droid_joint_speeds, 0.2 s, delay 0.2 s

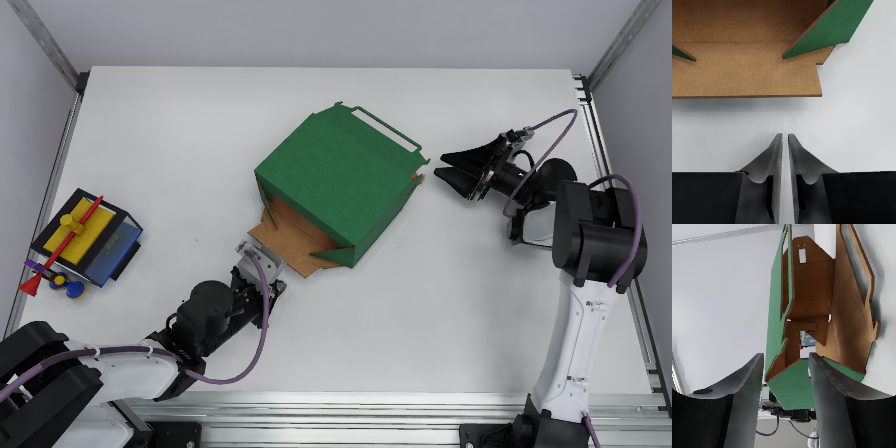R joints -10 145 70 79 -67 102, 483 -215 82, 53 85 1, -12 9 -99, 39. L joints -40 87 12 50 -1 -1, 256 93 36, 70 -58 -42, -63 -77 2, 0. Camera 1 -7 860, 42 0 -91, 1 -100 0

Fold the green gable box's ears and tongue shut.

[0.06, 0.02, 0.05, -0.04, 0.06, 0.00, 0.55, -0.01, 0.01, 0.00, 0.00, 0.01, -0.04, 1.00]
